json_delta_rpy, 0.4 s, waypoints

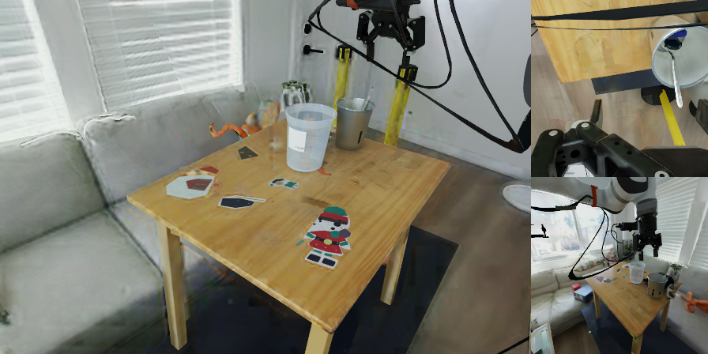R 544 -217 236, -5 -20 -98, 97 -26 0, 88. Camera 323 605 420, 48 -71 -52, -83 -56 0

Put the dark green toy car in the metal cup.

{"done": true}
